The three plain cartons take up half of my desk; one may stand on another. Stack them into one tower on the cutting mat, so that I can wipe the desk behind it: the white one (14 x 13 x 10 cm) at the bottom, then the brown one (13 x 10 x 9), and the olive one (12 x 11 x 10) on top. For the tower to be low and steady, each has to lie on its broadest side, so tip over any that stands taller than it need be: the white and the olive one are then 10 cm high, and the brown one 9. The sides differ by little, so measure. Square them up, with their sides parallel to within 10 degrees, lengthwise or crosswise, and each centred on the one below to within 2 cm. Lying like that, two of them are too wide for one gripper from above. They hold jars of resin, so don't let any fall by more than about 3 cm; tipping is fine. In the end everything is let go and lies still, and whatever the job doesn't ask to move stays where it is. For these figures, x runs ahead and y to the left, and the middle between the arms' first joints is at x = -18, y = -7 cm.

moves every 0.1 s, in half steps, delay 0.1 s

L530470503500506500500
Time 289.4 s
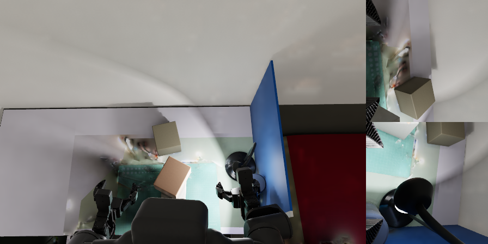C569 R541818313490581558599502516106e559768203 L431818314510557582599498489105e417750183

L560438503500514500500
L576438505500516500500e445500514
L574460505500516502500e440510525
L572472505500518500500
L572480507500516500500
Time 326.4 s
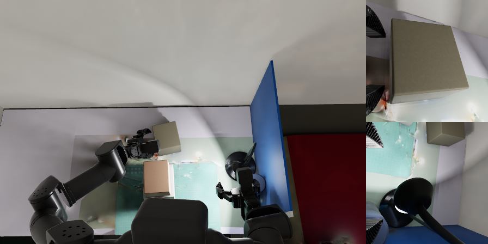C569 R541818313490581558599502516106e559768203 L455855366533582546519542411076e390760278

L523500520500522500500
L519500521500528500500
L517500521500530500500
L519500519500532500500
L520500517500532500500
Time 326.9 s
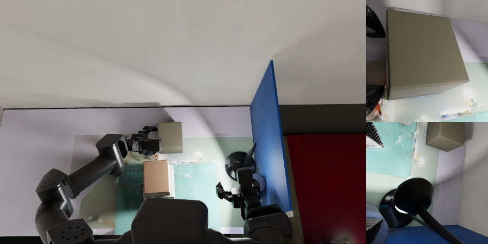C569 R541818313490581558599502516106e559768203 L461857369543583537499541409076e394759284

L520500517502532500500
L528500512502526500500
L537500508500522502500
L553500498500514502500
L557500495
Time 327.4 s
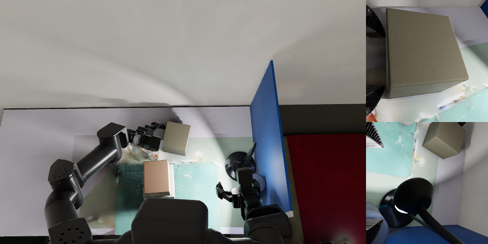C569 R541818313490581558599502516106e559768203 L470856372550583526477542412076e402757292

L521492497
L488484502
L473488506e487500492
L483460507e473494490
L491434503
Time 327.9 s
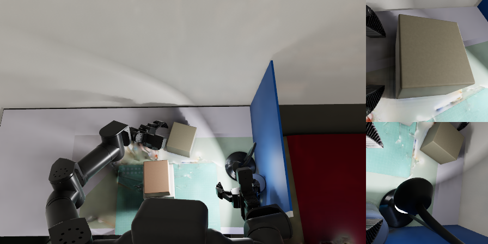C569 R541818313490581558599502516106e559768203 L470853372550583525475541412076e402756292

L491450507
L501478504
L503498496
hold
hold
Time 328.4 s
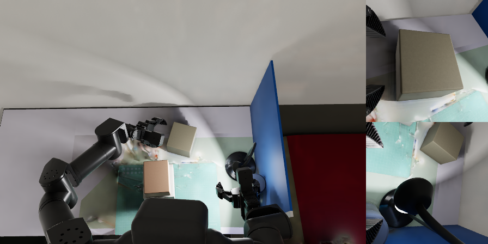C569 R541818313490581558599502516106e559768203 L469846373550583526476542413076e397755291

hold
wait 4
R470504496502500502460 L500476500495492493460
R440508493506500503460 L500452502492484487460
R419512486505500507460 L501438506492482485460
R446510486501500504460 L504462503495490491460
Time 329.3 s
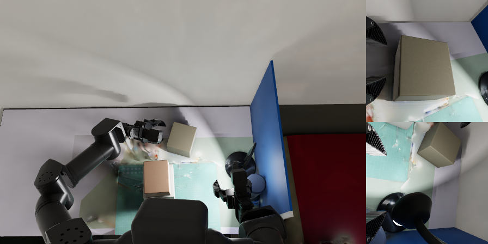C569 R532818313489579561599502515071e557766200 L468839373553580526487538409038e393754289

R447510488501500504460e515492494 L504472503495490491462
R438510493505500505460e523492495 L502470500492484489473
R425514487503498505460 L499464504492482487489
R449510486502498502464 L502476502495490491500
R446510494503498505477e514500504 L502488502495488491500
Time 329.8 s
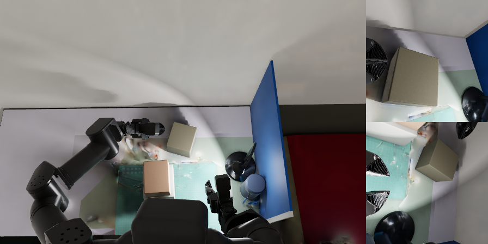C569 R520820311487577563599504515016e558764198 L469833373557577527499534406000e390753287

R439514501507500505490e517504511 L502492502492484487500
R421516500507500507500 L499492504492482485500
R450510496 L497494506495488491500
R462514521507500507500e510516526 L498500502495488491500
R466518550513502508500e516526541 L502502502492482487500
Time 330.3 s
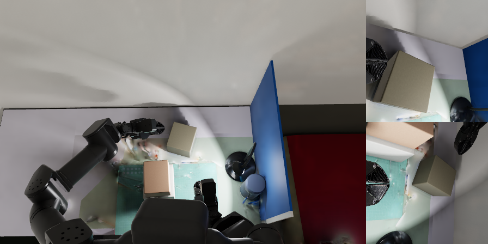C569 R507823312484572567599508514000e558765200 L469831373561573530514527405000e389755284

R464524553513500508500 L500506502490480486500
R481520560513500508500 L501504504492482487500
R502520567511500508500 L501504504492482487500
R515520575511502506500e519524551 L499508504490480486500
R513510548508502503500e524514540 L499506504493488491500
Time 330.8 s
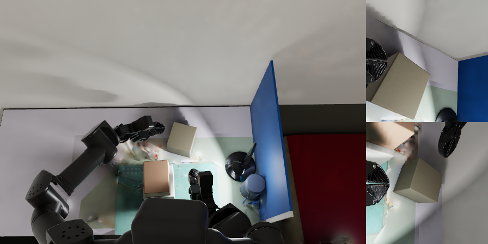C569 R502827327479563575598515515000e560771209 L469832373564568534532516407000e390757281

R515512547508500501500 L499504504495488491500
R513514559509500505500 L499504504494484489500
R521518572511502506500 L500506502490482486500
R517510547507502505500e515510535 L500504502493488491500e510516487
R515512545505502505500e516508539 L497504506495486491500e510516485
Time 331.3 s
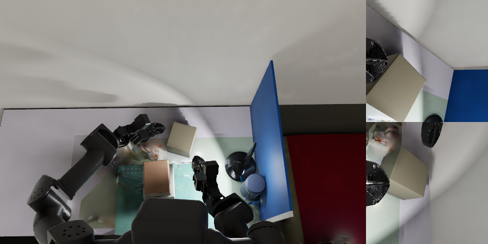C569 R505831340477556580597518515000e562775218 L469833374566565538544507411000e391760279

R517514559510502503500 L499506504492484489500
R518516569511502506500 L500506502490482486500
R514510545508502503500 L497504504495488491500
R514508539506502503500e509506534 L498506502495490493500
R508508540505500505500e511506536 L499504504495488493500
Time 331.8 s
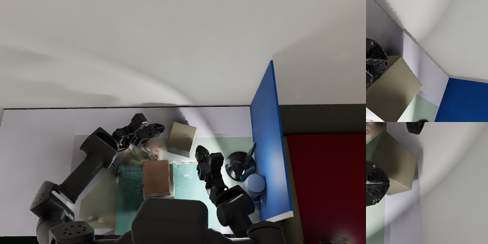C569 R509833353476550583597521515000e563777227 L469834374567561542555497416000e392763276

R512510540506500503500 L499504504495488493500
R507508531 L500502502497492493500
R504508525504500503500 L502500502497492495500
R505502523 L499502504499494496500
R507504519504502503500e511500522 L502500502499496496500
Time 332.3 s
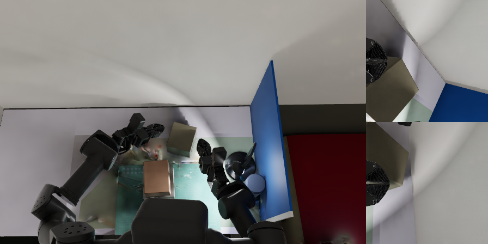C569 R511836361475546585596523516000e564778233 L469835374567559545561491421000e393765274

R506500517e515498520
R504504511 L498502502498496498500
R499502504 L499504504493484491500
L499508504487474482500
L502510502485472478500
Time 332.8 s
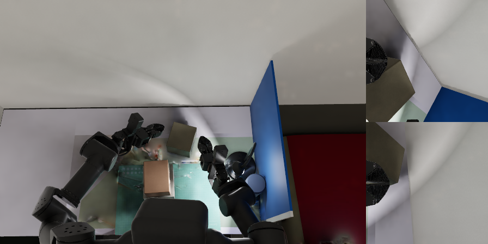C569 R512836363475544586596524515000e565778236 L469835375567557548566484427000e394766273

L497512504485472480500
Re511498508 L496510501492482489500
Re511498508 L496504501499494496500
hold
hold
